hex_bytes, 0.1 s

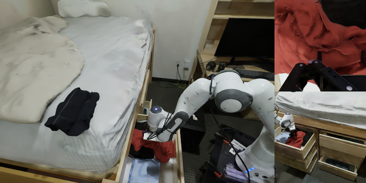R 107 980 580, -3 100 0, -99 -3 15, 70. Camera 484, 0 65 76, 100 0 0

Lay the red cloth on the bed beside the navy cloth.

7FD8057FD80080080033C
